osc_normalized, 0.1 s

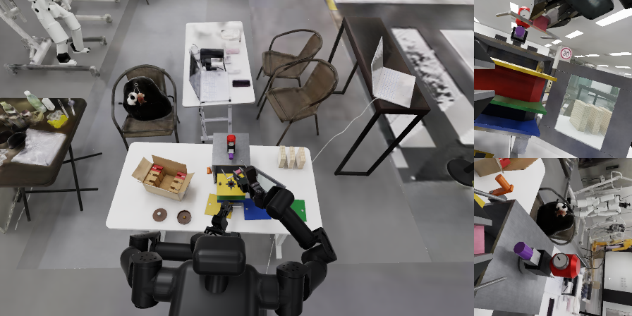R 541 -38 284, 78 50 -36, 54 -84 1, 30. L 417 9 156, 96 -28 -2, -10 -27 -96, 24. Camera -106 -48 1380, 56 2 -83, 6 -100 2

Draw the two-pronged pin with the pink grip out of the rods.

[0.070, -0.014, -0.007, 0.001, 0.002, 0.051, 0.66, -0.001, -0.057, 0.020, 0.037, -0.022, 0.011, 0.62]
